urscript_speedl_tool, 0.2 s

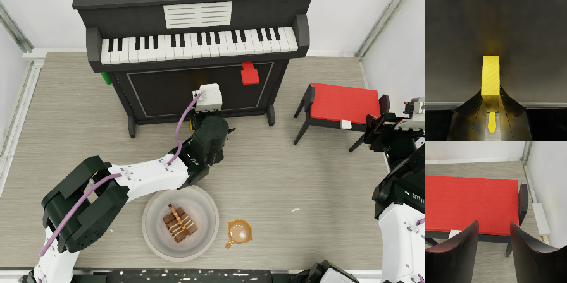R 398 602 351, 6 16 99, 100 -1 -6, 40. L -17 680 448, -13 7 99, 99 0 13, 14. Camera 826, 1 90 43, 100 -2 0

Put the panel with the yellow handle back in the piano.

speedl(in_tool([0.038, 0.100, 0.059, -0.29, -0.01, 0.01]), a=5) # right
rq_move(139) # right
speedl(in_tool([0.005, -0.002, 0.020, -0.01, -0.11, 0.00]), a=5) # left
rq_move(255) # left
